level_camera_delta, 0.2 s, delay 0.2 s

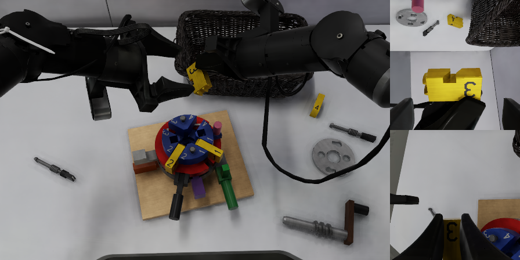R 21 452 379, -73 58 35, 67 70 24, 14. L -22 442 354, 79 55 28, -28 -9 96, 65. Camera 698, 1 87 50, 100 -1 0

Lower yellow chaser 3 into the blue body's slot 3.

R495503498502496497486 L441504469508499512501
